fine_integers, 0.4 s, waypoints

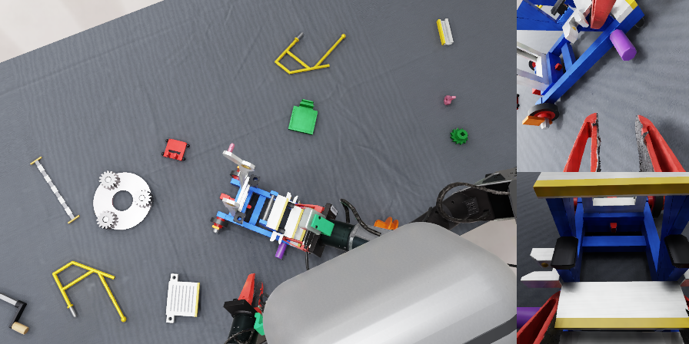R 265 -44 48, 64 59 -49, 67 -74 -1, 72. L 184 92 50, 63 -55 -55, -74 -21 -64, 22. Camera 217 68 923, 21 -10 -97, -44 -90 0
26482,-4414,4821,-22712,-8706,-13122,7154,18359,9227,4958,-18972,19237,-14535,2247

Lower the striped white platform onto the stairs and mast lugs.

26483,-4411,4819,-22727,-8696,-13122,3120,17605,13303,4862,-15649,21549,-12800,2582
